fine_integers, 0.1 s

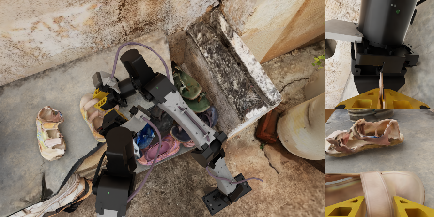R 481 57 35, 14 97 -22, 98 -16 -9, 22. L 407 19 63, 91 -18 -36, -40 -37 -84, 3. Camera 147 -12 650, 32 -16 -93, -48 -87 -2
48069,5684,3548,-15267,-12025,-11266,2228,40724,1948,6264,-17780,13715,-13795,255

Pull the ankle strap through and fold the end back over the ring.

48367,5498,3170,-15514,-12052,-11364,1588,41227,1234,7866,-18578,13050,-14244,0
